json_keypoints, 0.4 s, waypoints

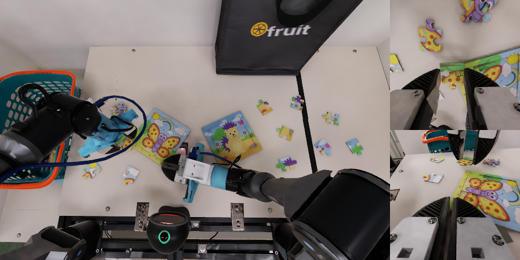R 194 63 21, 20 90 -38, 98 -21 1, 4. L 263 195 44, 3 1 -100, 68 -74 1, 39. Camera 143 -26 585, 28 1 -96, 1 -100 -1
{"right": {"points": [169.5, -45.3, 66.7, 181.8, 65.5, 20.5, 205.4, 60.3, 20.8]}, "left": {"points": [260.3, 193.8, 163.9, 283.0, 173.1, 44.3, 243.5, 216.3, 43.6]}}

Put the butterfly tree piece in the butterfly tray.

{"right": {"points": [164.6, -53.7, 50.9, 175.2, 52.5, -5.3, 198.1, 47.5, -5.5]}, "left": {"points": [309.6, 133.7, 156.8, 334.7, 122.0, 37.1, 289.5, 149.6, 36.6]}}
